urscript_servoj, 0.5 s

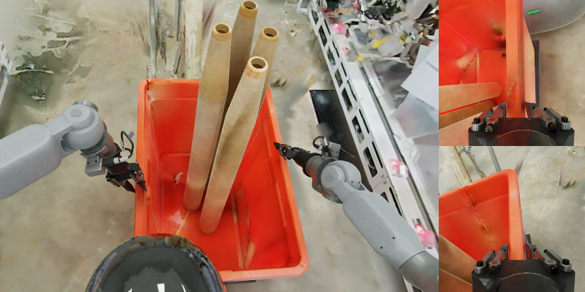R joints -123 -10 80 98 120 -22 10, 610 -388 479, 75 24 -61, 0 -93 -36, 29. L joints 143 47 -113 -93 -7 -42 68, 461 55 474, -9 -40 -91, 0 92 -40, 30. Camera -1 -2 1426, 53 -16 -83, -9 -99 14
servoj([-2.1407, -0.1725, 1.3959, 1.7131, 2.1005, -0.3831, 0.1666]) # right
rq_move(179) # right
servoj([2.5033, 0.8126, -1.9796, -1.6179, -0.1286, -0.7267, 1.1824]) # left
rq_move(175) # left

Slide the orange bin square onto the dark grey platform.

servoj([-2.1351, -0.1627, 1.3971, 1.7194, 2.0968, -0.3863, 0.1821]) # right
rq_move(255) # right
servoj([2.5026, 0.8167, -1.9838, -1.6081, -0.1240, -0.7334, 1.1759]) # left
rq_move(254) # left
